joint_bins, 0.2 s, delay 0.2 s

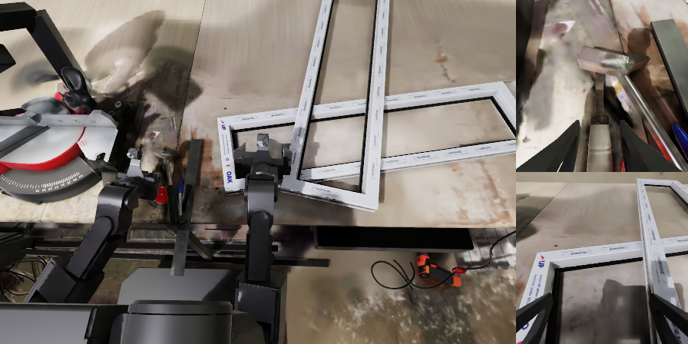R joints 0 13 -9 -115 -14 1 48, 441 -297 108, 93 -2 -37, -2 -100 1, 99. L joints 4 1 -35 108 -9 24 -70, 391 29 22, 69 -11 -71, -15 -99 0, 40. Camera 58 -295 752, 43 2 -90, 2 -100 -1

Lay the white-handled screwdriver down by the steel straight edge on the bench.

128 128 128 128 128 128 128 252 127 127 127 130 128 129 128 91
